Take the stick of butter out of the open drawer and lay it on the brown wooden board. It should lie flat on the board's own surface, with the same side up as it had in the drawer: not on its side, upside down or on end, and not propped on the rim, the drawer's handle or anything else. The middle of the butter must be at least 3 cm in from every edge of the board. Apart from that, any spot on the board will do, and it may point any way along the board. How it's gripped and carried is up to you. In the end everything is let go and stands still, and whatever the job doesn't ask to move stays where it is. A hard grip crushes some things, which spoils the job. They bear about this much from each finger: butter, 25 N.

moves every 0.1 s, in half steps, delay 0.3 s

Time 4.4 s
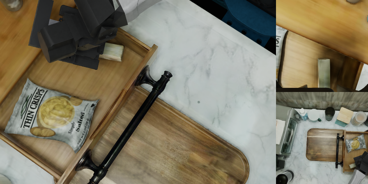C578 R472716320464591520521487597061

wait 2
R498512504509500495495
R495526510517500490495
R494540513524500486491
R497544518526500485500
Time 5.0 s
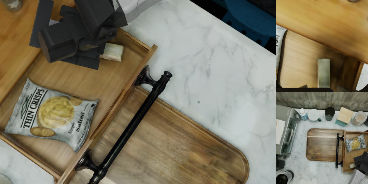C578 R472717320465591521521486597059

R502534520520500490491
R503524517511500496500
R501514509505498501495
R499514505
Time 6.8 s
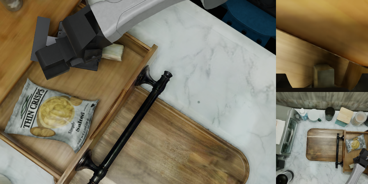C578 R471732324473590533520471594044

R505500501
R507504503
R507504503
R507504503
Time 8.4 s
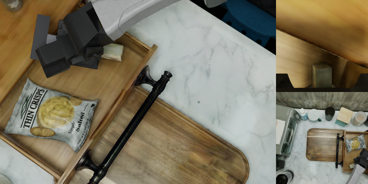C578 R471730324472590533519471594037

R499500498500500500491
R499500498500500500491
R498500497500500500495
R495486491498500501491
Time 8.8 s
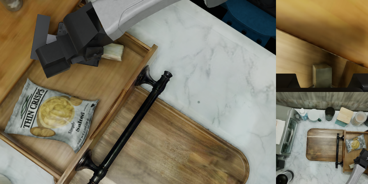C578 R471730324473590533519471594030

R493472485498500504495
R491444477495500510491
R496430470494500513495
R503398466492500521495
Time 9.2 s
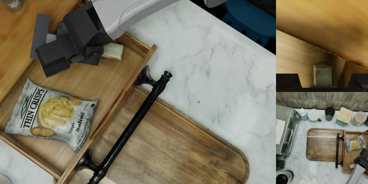C578 R471727324471590533520472594027

R505368462488502531495
R530358445481502535505
R548352429475502536500
R578392397474502523500
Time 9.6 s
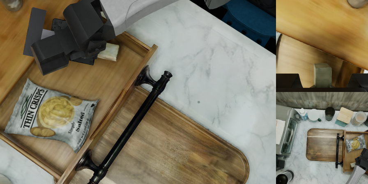C578 R469717320465589529521477595026

R598446376475500508500
R611500362476500496500
R614522359478502490500
R617520360473504490500
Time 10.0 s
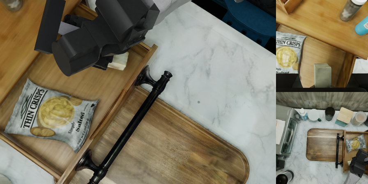C578 R479694305449584517521493598026

R614508359468506493500
R611520362470508492500
R609530363473508490500
R594572381484508484500
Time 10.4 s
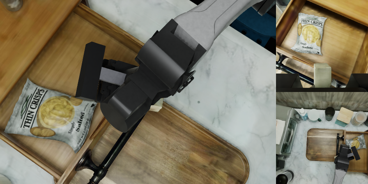C578 R497698283452587507517501599026

R576616394497508479500
R547656423506510475500
R529674443512510477500
R515652463509508483500
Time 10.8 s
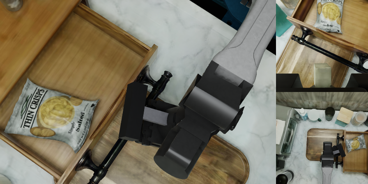C578 R514703264455589500516508598026

R509630472506506487500
R503596475500506493500
R502576476495504496500
R505558481495504499500
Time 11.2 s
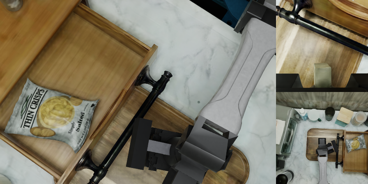C578 R518726260465593510519496598026

R506546483495502499500
R502528480495502499500
R502518480493502500500
R504516484495502499500
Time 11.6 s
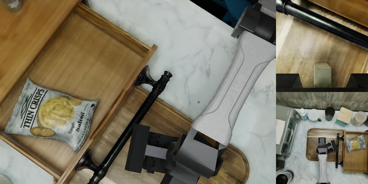C578 R518735260466593512520495598026

R506516483495502499500
R505516485
R506516487
R507516489
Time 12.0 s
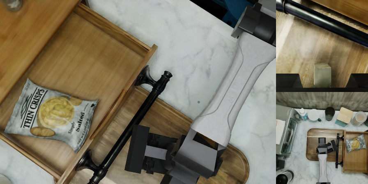C578 R517735259465593511520496598026

R508516493
R508514498
R505512501
R502510503
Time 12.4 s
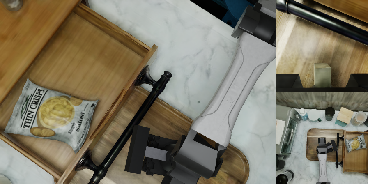C578 R517735258465593509521499598026

R500506504
R500506504
R500506504
R500504504
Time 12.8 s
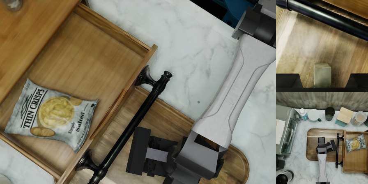C578 R518736257466594508521499598025

R500502504
R500502504
R500502504
R500502504
R500502504
R500502504
R500502504
R500502504
R500502504
R502504503502500499515
R502508503502500499515
R501506502502500499527
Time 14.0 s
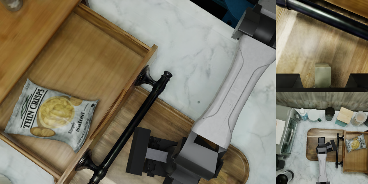C578 R518737257466594508521499598025

R499498498498500501516
R496476493497500502509
R495460491495500503500
R497426488493500504500
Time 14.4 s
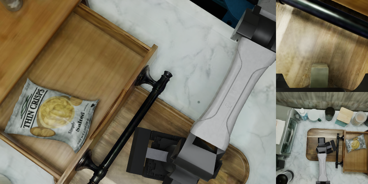C578 R519739258468594511521495598059

R501400483491500505500
R506392483490500506500
R513398487490500506500
R519428496493500504500
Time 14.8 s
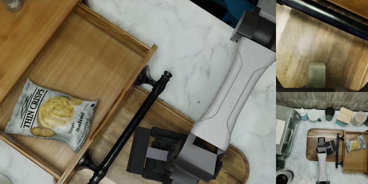C578 R519735259468594512521494598058

R520448498493500504500
R511462496493500504500
R505462492490500506500
R500458488488500507500
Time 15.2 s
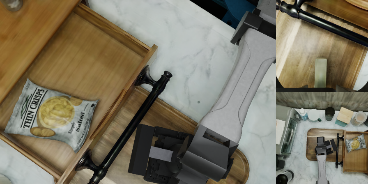C578 R520724258467594510521497598058

R499456487488500507500
R497450483485500509500
R497450483485500509500
R496452481485500509500
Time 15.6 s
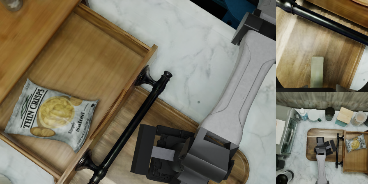C578 R521725259468594512521494598058

R495460484488500507500
R496478489491500505500
R496496493
R498506501
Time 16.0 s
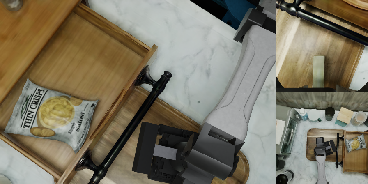C578 R521720257465594507521500598058

R500510504
R501508506
R500504504
hold
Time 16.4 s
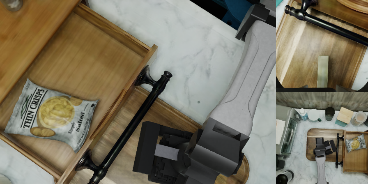C578 R521718256464593505521503598058

hold
hold
hold
hold
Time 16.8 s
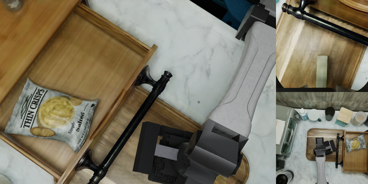C578 R521719256465593506521502598058

hold
hold
hold
hold
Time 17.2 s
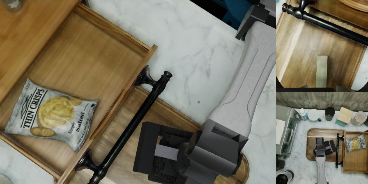C578 R521719256465593506521502598058

hold
hold
hold
hold
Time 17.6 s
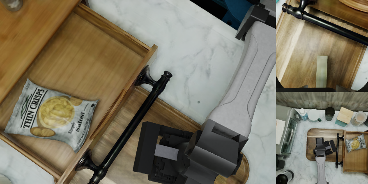C578 R521719256465593506521502598058

done
